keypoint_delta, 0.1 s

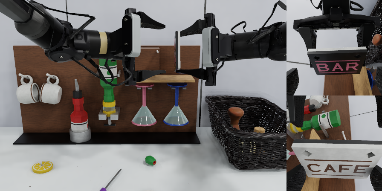R 92 98 709, -84 17 52, -1 -96 29, 84. L 37 85 666, 89 12 44, 0 96 -27, 96. Camera 355, 0 28 96, 100 0 0

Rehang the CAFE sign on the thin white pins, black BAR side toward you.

R500500500500488503500512497 L505500503500496500500505499
